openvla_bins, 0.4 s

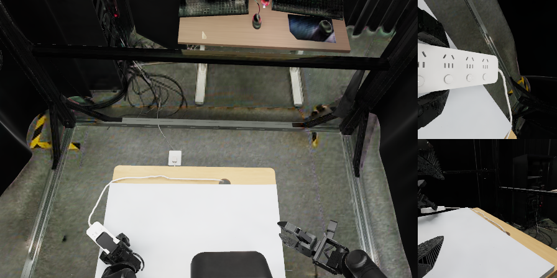R 251 342 1273, -79 -32 52, 22 65 73, 95. L -419 451 1401, -52 3 86, 62 -68 39, 69. Camera 1494, 1 -49 -87

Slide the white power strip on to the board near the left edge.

128 128 128 128 128 128 254 159 131 136 140 110 129 78
